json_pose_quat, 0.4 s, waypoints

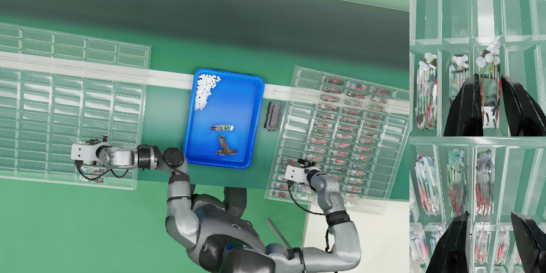R 259 -215 57, 4 9 -100, 97 25 6, 38. L 58 485 35, -15 59 -79, 97 23 -2, 19. Camera 341 302 991, -12 -17 -98, 39 -91 11
{"right": {"position": [0.259, -0.215, 0.057], "rotation": [0.012, -0.609, -0.792, -0.045], "gripper": 0.038}, "left": {"position": [0.058, 0.485, 0.035], "rotation": [0.258, -0.588, -0.741, -0.194], "gripper": 0.019}}

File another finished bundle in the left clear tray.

{"right": {"position": [0.249, -0.187, 0.078], "rotation": [0.002, -0.528, -0.849, -0.009]}, "left": {"position": [0.062, 0.477, 0.035], "gripper": 0.000}}
